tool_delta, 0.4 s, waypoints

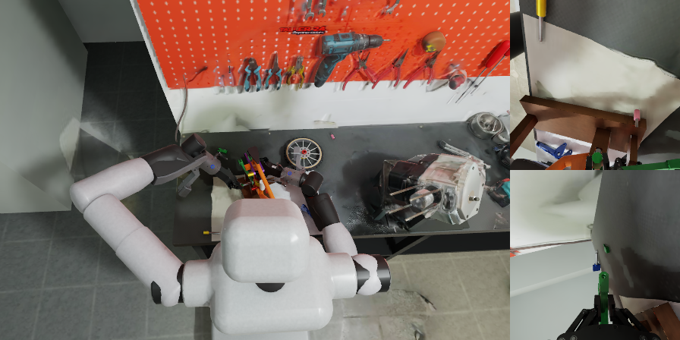R -2 1087 613, -86 25 45, 11 94 -31, 9. L -53 1048 496, 57 82 -9, -32 32 89, 14. Camera 1152, 1 88 47, 100 -1 0

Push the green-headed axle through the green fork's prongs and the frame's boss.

R500500500500500500491 L489499507500500500486
